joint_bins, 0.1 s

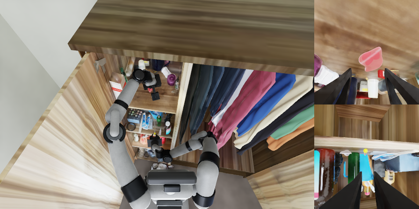R joints -56 12 -113 -98 -104 35 -80, 383 79 -340, 87 5 -50, -6 100 0, 20. L joints -107 26 -74 -57 -14 -48 -67, 552 85 45, 43 5 -90, -23 97 -6, 55. Camera -107 44 860, 54 1 -84, -1 -100 -2

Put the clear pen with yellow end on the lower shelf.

128 128 128 128 128 128 128 59 122 134 124 119 136 130 125 155
